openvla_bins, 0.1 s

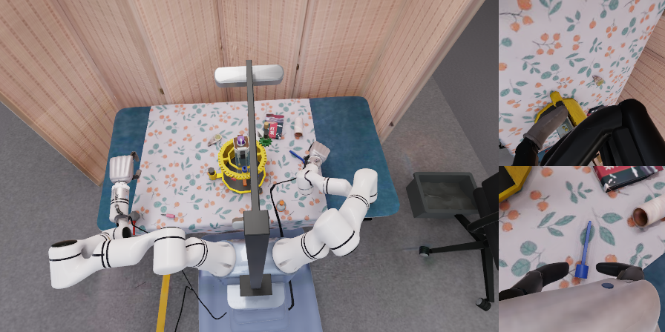R 272 -56 1327, -41 8 91, 54 -78 31, 33, tips -8 96 122, -22 123 149, -26 82 95, -39 82 75, -57 86 66. L -444 -1 1129, 42 -11 90, -16 -99 -4, 32, tips 16 93 117, 38 127 140, 39 81 90, 54 82 79, 65 87 60. Camera 1245, -2 -48 -88

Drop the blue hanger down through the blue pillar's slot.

130 130 130 127 128 130 97 128 128 128 128 128 128 128 128 128 128 128 128 128 128 128 128 128 128 128 128 128 91 128 128 128 128 128 128 128 128 128 128 128 128 128 128 128
